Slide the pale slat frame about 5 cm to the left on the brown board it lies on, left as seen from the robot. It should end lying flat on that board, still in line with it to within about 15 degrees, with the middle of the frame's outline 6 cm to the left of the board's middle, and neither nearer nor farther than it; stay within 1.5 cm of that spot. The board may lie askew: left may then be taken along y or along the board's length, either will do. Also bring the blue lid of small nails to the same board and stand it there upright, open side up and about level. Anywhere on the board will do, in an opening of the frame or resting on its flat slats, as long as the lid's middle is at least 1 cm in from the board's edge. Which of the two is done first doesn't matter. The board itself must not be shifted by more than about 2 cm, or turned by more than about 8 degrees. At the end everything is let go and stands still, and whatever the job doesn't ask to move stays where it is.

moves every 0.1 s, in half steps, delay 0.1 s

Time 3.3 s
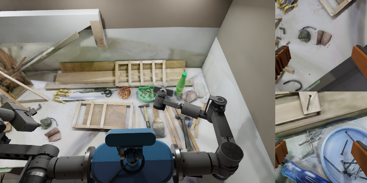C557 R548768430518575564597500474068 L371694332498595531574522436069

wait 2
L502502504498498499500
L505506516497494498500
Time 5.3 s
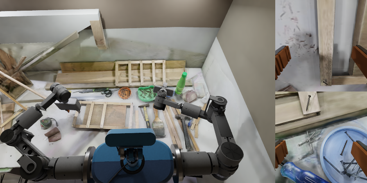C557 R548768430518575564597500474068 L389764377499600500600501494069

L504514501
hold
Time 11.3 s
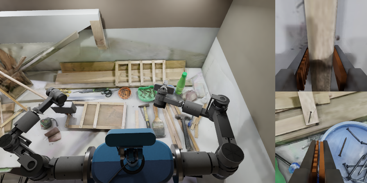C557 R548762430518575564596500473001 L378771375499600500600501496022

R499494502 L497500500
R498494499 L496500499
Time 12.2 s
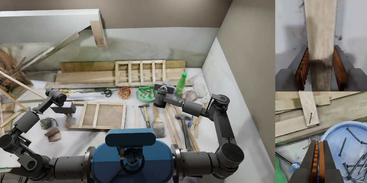C557 R546761430517575564597500475001 L377771375499600500600501496022

R272488374497418500499
R244478324499404502499
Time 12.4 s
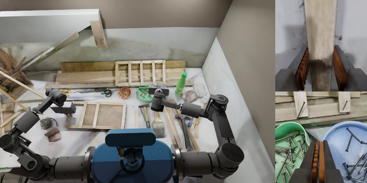C557 R527759420501576566600499499001 L377771375499600500600501496022

R284472314502412501499
R368476366503442502499
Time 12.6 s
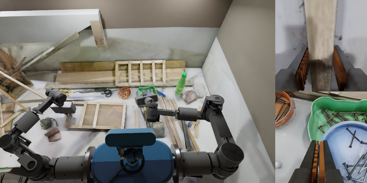C557 R500757401478576561594499535001 L377771375499600500600501496022

R453490446500478503499
R493498492
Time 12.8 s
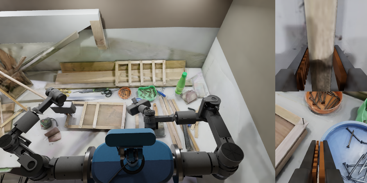C557 R488754388466575557586501551001 L377771375499600500600501496022

hold
hold
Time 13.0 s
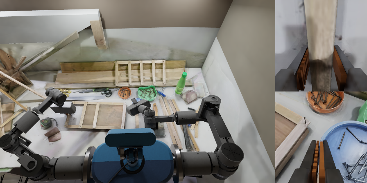C557 R488755388466575556586501552001 L377771375499600500600501496022

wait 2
R483508490500494500499
R436522463498476496499
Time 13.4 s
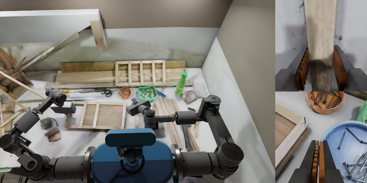C557 R488755388465575556585500552001 L377771375499600500600501496022

R386536426496456495499
R357538397497444500499
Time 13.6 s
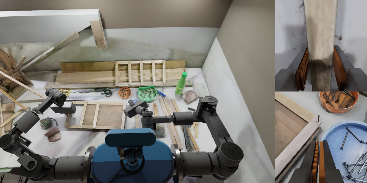C557 R475759381458576549575498566001 L377771375499600500600501496022

R354530388498444503499
R379516398499454504499
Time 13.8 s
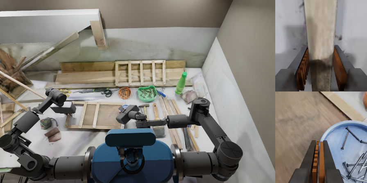C557 R463762372450576541562499578001 L377771375499600500600501496022

R424506431500472503499
R470502473500490503499
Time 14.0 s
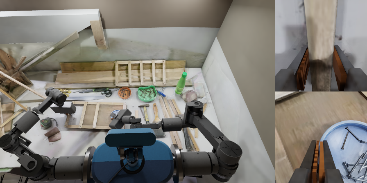C557 R450763361443575532548499588001 L377771375499600500600501496022

R495500494
hold
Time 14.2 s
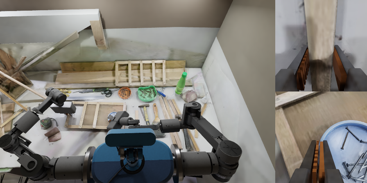C557 R449763360442575531547500588001 L377771375499600500600501496022

hold
hold
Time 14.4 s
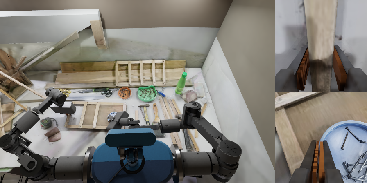C557 R449763359442575531547500588001 L377771375499600500600501496022

R499504502
R500506503
R500506500
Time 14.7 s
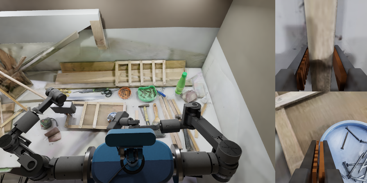C557 R449764359442575531547500588001 L377771375499600500600501496022

R500504500
R499504502
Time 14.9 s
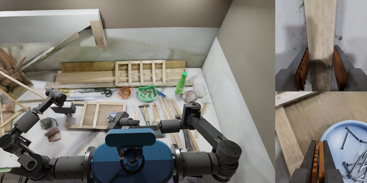C557 R449764359442575531547500588001 L377771375499600500600501496022

R499506502
R500504500
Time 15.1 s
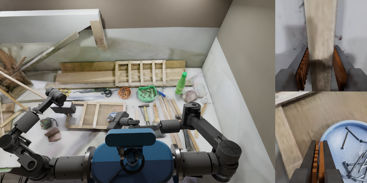C557 R449765360442575531547500588001 L377771375499600500600501496022

R500504500
R500504500
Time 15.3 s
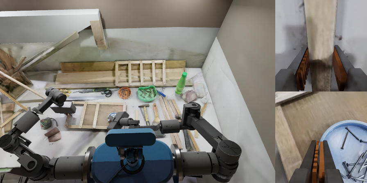C557 R449765360442575531547500588001 L377771375499600500600501496022

R500504500
R500506500
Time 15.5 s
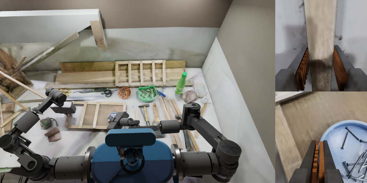C557 R449766360442575531547500588001 L377771375499600500600501496022

R500506500
R500504500
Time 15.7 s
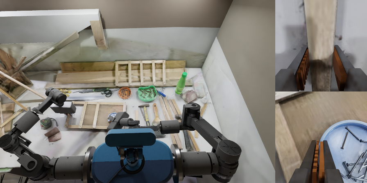C557 R449766360442575531547500588001 L377771375499600500600501496022

R500504500
hold
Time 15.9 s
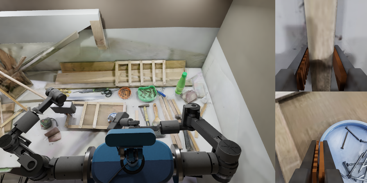C557 R449767360442575531547500588001 L377771375499600500600501496022

hold
hold
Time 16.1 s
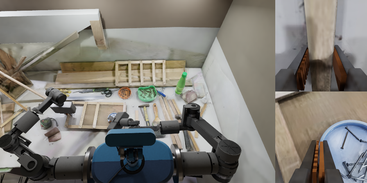C557 R449767360442575531547500588001 L377771375499600500600501496022

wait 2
R500500500500500500514 L500500500500498500517
R500500500500500500512 L500500500500498500517
L500500500500500500506
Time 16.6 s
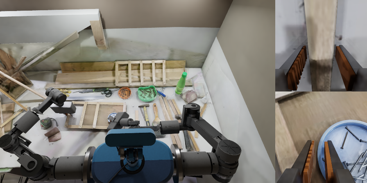C557 R449767360442575531547500588013 L377771375499600500600501496040

hold
hold
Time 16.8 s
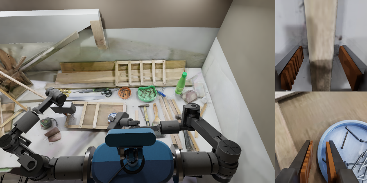C557 R449767360442575531547500588013 L377771375499600500600501496039

hold
R500488500 L500488500
R501476498 L500476500
R500474500 L500474500
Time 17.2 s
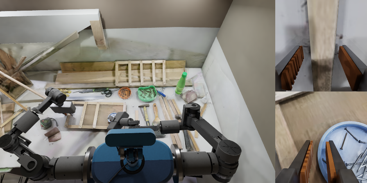C557 R449765360441575531547500588013 L376770375499600499600501497039

R504474498 L500474500
R508474496 L500472500
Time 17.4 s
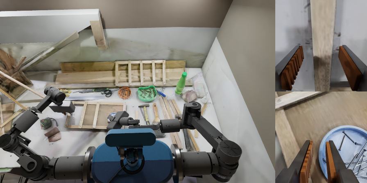C557 R449762360441575531547500588013 L376767375499600499600501497039

R510476497 L500474500
R511476496 L502474501
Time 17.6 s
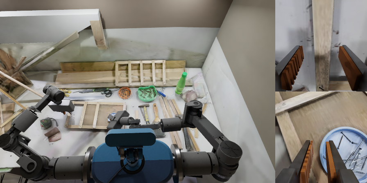C557 R450760359441575531547500588013 L376764375499600499600501497039

R512476494 L502474501
R514478495 L500474500
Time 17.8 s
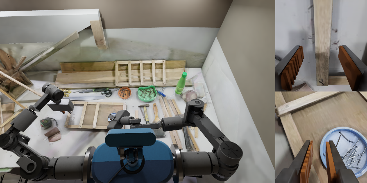C557 R451757358441575531547500588013 L376761375499600499600501497039

R508488499 L500486500
R503498500
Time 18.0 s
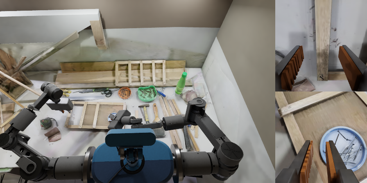C557 R453755358441575531547500588013 L376759375499600499600501497039

hold
hold
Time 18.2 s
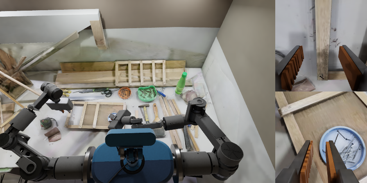C557 R453755358441575531547500588013 L376759375499600499600501497039

hold
hold
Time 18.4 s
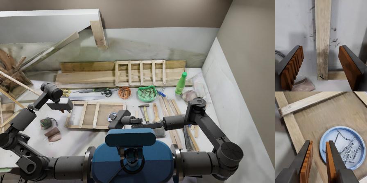C557 R453755358441575531547500588013 L376759375499600499600501497039

hold
hold
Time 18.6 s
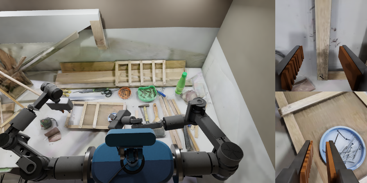C557 R453755358441575531547500588013 L376759375499600499600501497039

hold
hold
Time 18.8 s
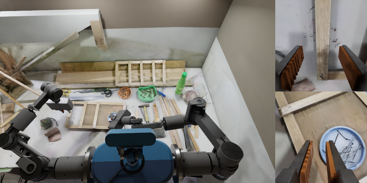C557 R453755358441575531547500588013 L376759375499600499600501497039

hold
hold
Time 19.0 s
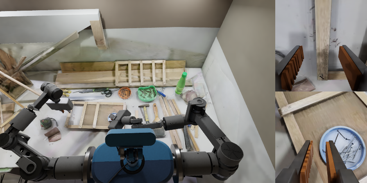C557 R453755358441575531547500588013 L376759375499600499600501497039

hold
hold
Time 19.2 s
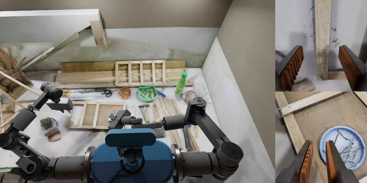C557 R453755358441575531547500588013 L376759375499600499600501497039

done
